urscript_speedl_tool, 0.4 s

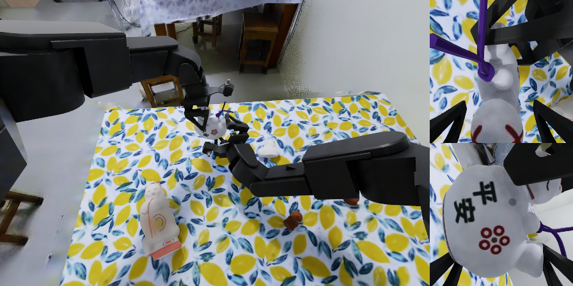R 28 519 365, -36 12 93, 35 -90 25, 87. L -35 480 370, 18 95 -26, -4 -25 -97, 78. Base. Camera 622, 0 86 50, 100 0 0

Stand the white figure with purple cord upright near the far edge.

speedl(in_tool([0.000, 0.000, 0.000, 0.00, 0.00, 0.00]), a=5) # right
rq_move(139) # right
speedl(in_tool([0.002, 0.004, 0.025, -0.01, 0.00, 0.01]), a=5) # left
rq_move(58) # left
set_base([0.000, 0.000, 0.000])
